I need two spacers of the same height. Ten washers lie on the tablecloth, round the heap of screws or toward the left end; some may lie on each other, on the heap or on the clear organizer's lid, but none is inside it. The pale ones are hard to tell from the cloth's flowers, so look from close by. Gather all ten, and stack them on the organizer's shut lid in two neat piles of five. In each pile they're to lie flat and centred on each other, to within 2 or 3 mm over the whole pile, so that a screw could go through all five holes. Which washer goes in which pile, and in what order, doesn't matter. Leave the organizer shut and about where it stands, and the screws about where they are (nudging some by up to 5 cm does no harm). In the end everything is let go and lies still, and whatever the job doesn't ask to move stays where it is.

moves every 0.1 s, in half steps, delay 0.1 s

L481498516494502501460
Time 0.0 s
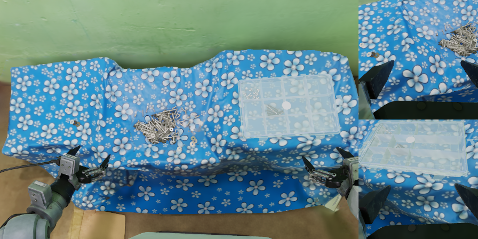C570 R581695289480559578597503523102e579644142 L416693294522559578596501472101e415647147

L462496533489502504460
L445492548487502507460
L443492551485502507460e360458571
L448492546487502507467e354412562
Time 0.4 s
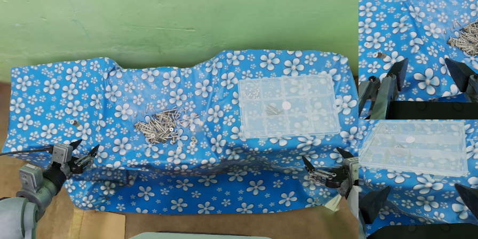C570 R581695289480559578597503523102e579644142 L409692301522566572596500471053e401648156

L448506535483504508480
L443508539481504506493
L441504539483502508500e406402579
L439508540484502510500
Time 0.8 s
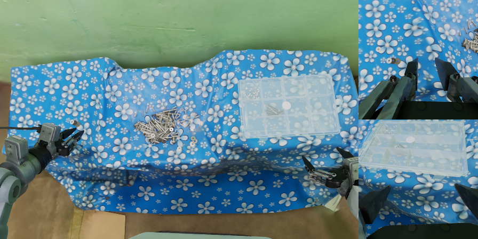C570 R581695289480559578597503523102e579644142 L399692310522574563595500468027e375630172

L439510541483502508500
L443506541485502507500
L443516539485502507500e462434584
L443524541483502506500
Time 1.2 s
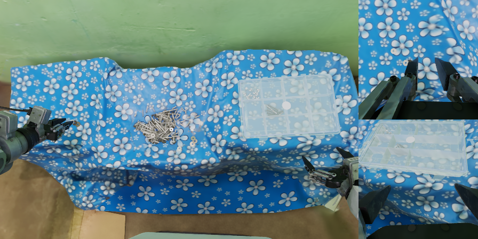C570 R581695289480559578597503523102e579644142 L389693318519582554594500466027e363615189

L445524538483500506500
L450528533485500505500
L459534527487502507500
L464534522489500506500
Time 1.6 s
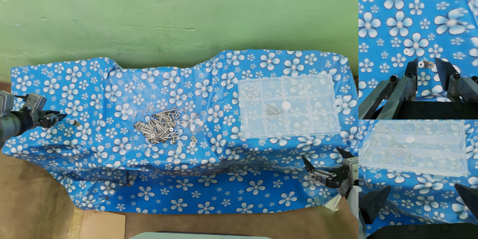C570 R581695289480559578597503523102e579644142 L380698326517588544593500464027e358606205

L471526518491500504500
L482514510494500501500
L485514507494500501500
L487516507
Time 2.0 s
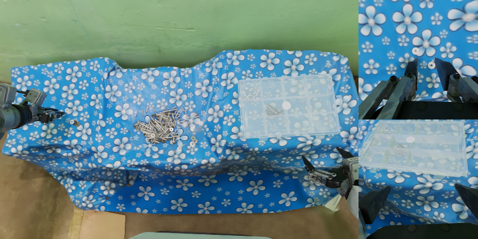C570 R581695289480559578597503523102e579644142 L376703329516591539593500463027e357604214

L488514509497500503500
L489512506497500503500
L493510506
L493510506496500501500
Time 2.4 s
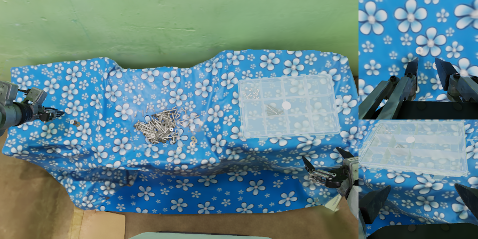C570 R581695289480559578597503523102e579644142 L374706330515592537593500463027e357604217

L493510506
L493508506496500501500
L493506504
L495502503
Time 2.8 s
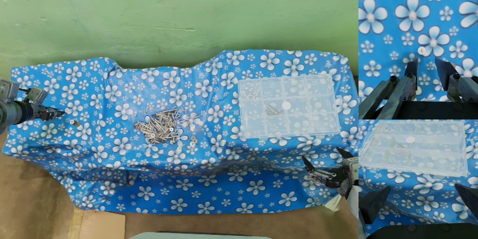C570 R581695289480559578597503523102e579644142 L373707331515592535593499463027e357605220

hold
hold
hold
L498504502502500500500
L499508506506500499500
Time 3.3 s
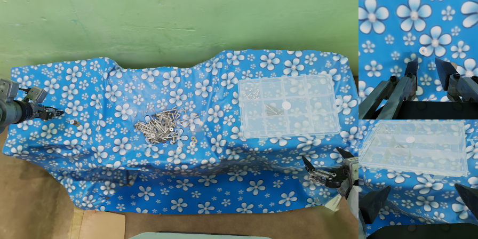C570 R581695289480559578597503523102e579644142 L372708332515592535593500463027e357605220

L501512504505500497500
L498514500505500497500
L497512503505498497500
L497512503505498497500
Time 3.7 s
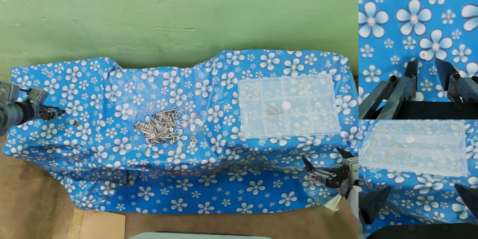C570 R581695289480559578597503523102e579644142 L373709333517590540593499462027e357605220

L498510502
L498512500504500499500
L499512504508500498500
L498514502505500497500
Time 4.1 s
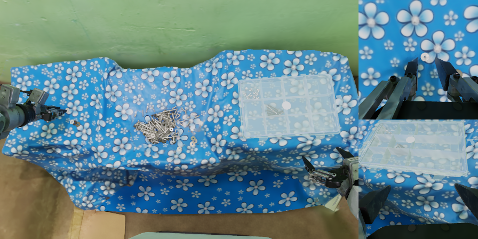C570 R581695289480559578597503523102e579644142 L373711335518588543593500462027e357605220

L496514501503498497500
L499512504505498497500
L501512504506500499500
L498512502506500499500
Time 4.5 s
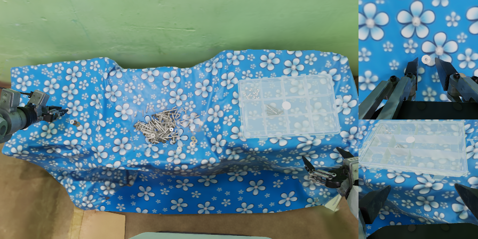C570 R581695289480559578597503523102e579644142 L373713336519586547593500463027e357605220

L500510500
L500510498
L500508500
L500506502
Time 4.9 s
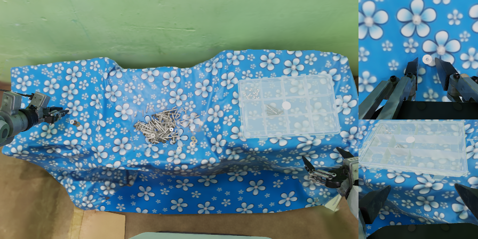C570 R581695289480559578597503523102e579644142 L373715336520585549593500463027e357605220

L500508500
L500508498
L499508496
L498508498
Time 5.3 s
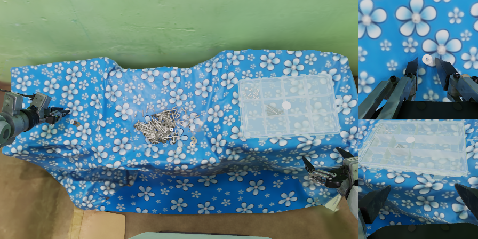C570 R581695289480559578597503523102e579644142 L373716336520585549593500463027e357605221

L500508498
L499508496
L500500500
hold
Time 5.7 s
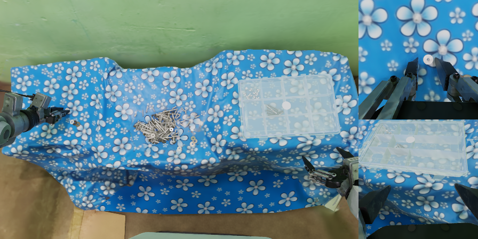C570 R581695289480559578597503523102e579644142 L373716336520585550593500463027e357605221

hold
hold
L500504500
L500508498
L500506498502500500484
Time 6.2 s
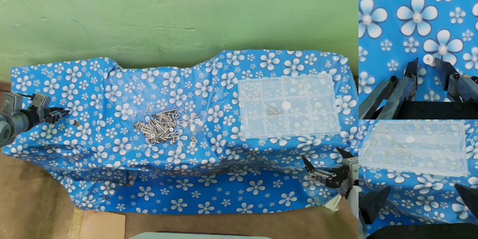C570 R581695289480559578597503523102e579644142 L372716336520585549593500463027e357605221

L499506496500500500484
L501506494498500500490
L501506496
L501506496
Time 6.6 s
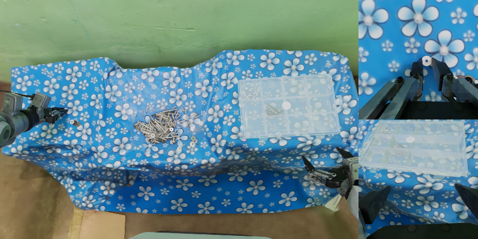C570 R581695289480559578597503523102e579644142 L372717337520584550593500463015e357605222

L501506496
L501506496500500500506
L501506496
L501506494
L503506493
L503506493
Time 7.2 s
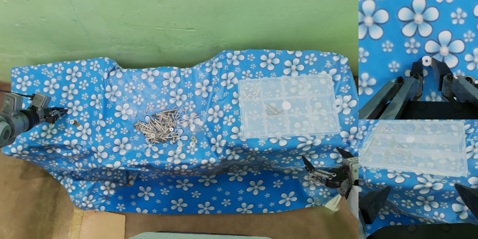C570 R581695289480559578597503523102e579644142 L372717337520584551593501463015e357605221

L501506494
L501506494
L503506493
L500492492
L500478490
L518456496500506500500
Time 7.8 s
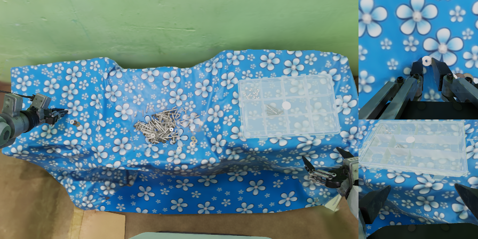C570 R581695289480559578597503523102e579644142 L372716335520585549593500463015e357605220

L537442502500512500500
L558426504502516500500
L566418500502520500500
L582422499502522498500
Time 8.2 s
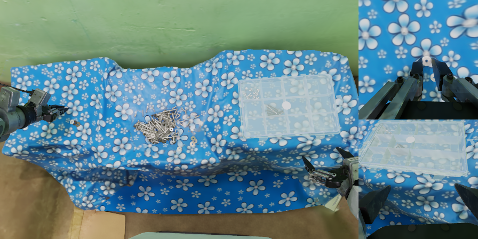C570 R581695289480559578597503523102e579644142 L380705334523586546589500455015e357604216

L588430500502520500500
L585450496502518500500
L579466498502518500500
L571480495500516500500
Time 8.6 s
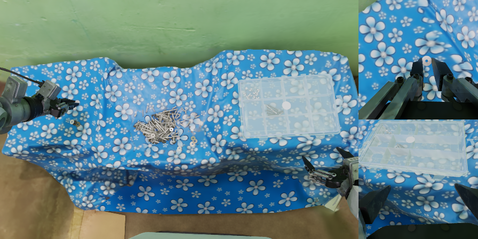C570 R581695289480559578597503523102e579644142 L396693333530586542582500443015e357604215

L575486496500514500500
L574492494500514500500
L576494494500516500500
L574496494500516500500
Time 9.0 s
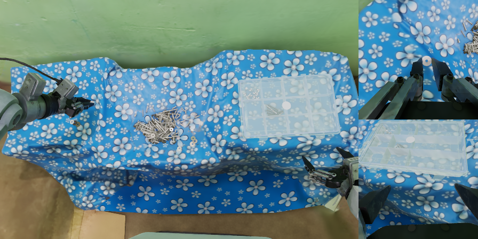C570 R581695289480559578597503523102e579644142 L411692332534586538576500435015e357605219

L574496494500516500500
L572496493500514500500
L572498493500514500500
L576498490500516500500
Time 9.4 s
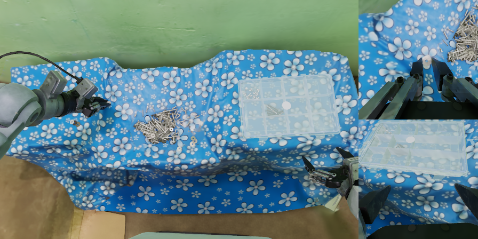C570 R581695289480559578597503523102e579644142 L425691331537586535569500427015e358605226

L574498491500514500500
L574498493500514500500
L574498493498516500500
L570498491498514500500
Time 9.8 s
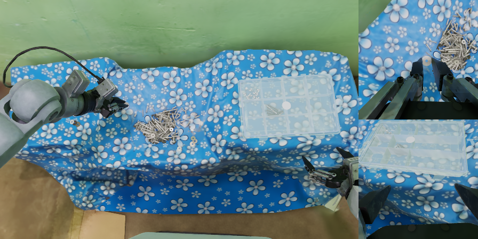C570 R581695289480559578597503523102e579644142 L440691329540586530561499420015e359604234

L568498492500514500500
L572500491500516500500
L572498493500514500500
L572500491500510500500
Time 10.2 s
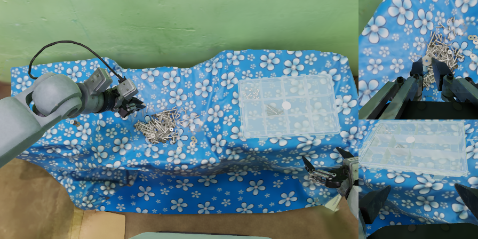C570 R581695289480559578597503523102e579644142 L454691328543587525552499415015e362601245

L572500491500508502500
L570500491500508502500
L570498491
L572500491500502502500e538470562
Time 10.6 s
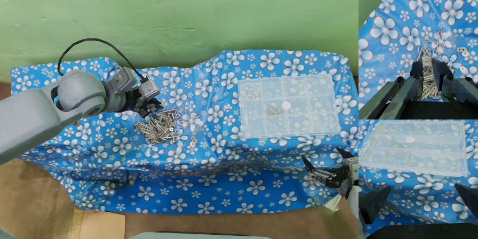C570 R581695289480559578597503523102e579644142 L469691327543587523548500412015e367598257

L571498489e542466563
L568498492501502504500
L568500492501500504500
L572498491503502503500
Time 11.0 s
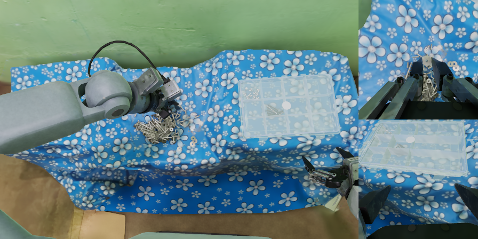C570 R581695289480559578597503523102e579644142 L483691325541588523548501412015e376593270

L571498489e562460560
L574498491500502502500e572448562
L563500497
L565500498503500503500
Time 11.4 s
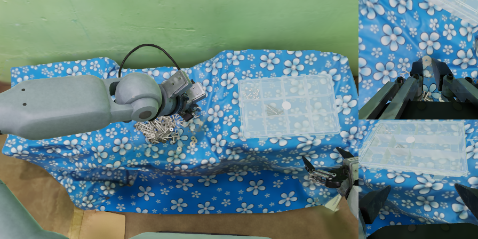C570 R581695289480559578597503523102e579644142 L498691323540589523547502412015e389587282

L573498495e582462548
L574498493502500502500e589452545
L564498501503500505500
L567500498
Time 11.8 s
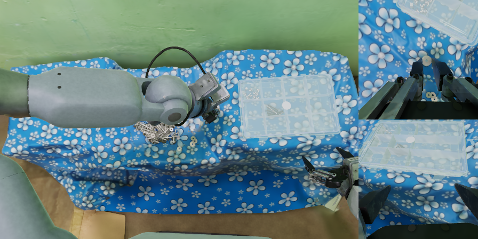C570 R581695289480559578597503523102e579644142 L512691322538589524547504412015e405581291

L569498498502500502500e587468526
L567502496e590464522
L556502503503500503500
L546504505
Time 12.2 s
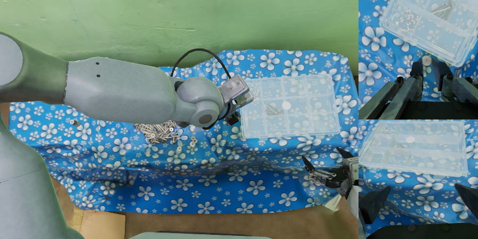C570 R581695289480559578597503523102e579644142 L526691320536590525547505412015e421577297

L541504501502500502500
L525502501
L522504497
L520506500e526498505
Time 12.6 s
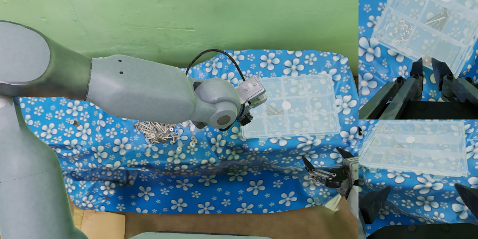C570 R581695289480559578597503523102e579644142 L533692320535590526547507412015e429577299

L520508498e526498505
L513506501
L511506502
L510506500
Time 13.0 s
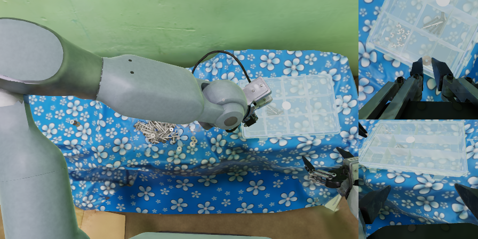C570 R581695289480559578597503523102e579644142 L536694320535590526547507412015e433577300

L512506499
L512504499500498502500
L510502498
L506500499e498510502
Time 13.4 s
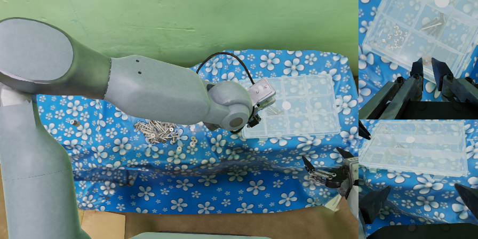C570 R581695289480559578597503523102e579644142 L538695320534590526547508412015e436578300

Le493510504
hold
hold
hold
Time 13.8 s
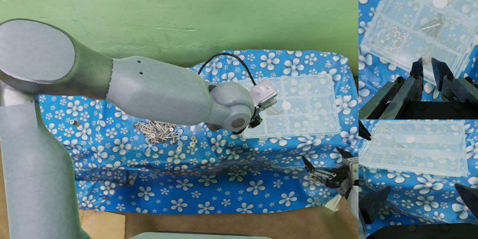C570 R581695289480559578597503523102e579644142 L539695319534590526547508412015e436579301

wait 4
L503504503
L504506507
L505508505
L505510505502500500500
L505512503
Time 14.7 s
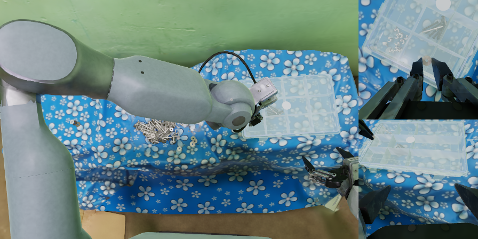C570 R581695289480559578597503523102e579644142 L539696321534590527548508412015e436580301

L502510502
L500508502
L500508500e497516503
L500510498e495518503
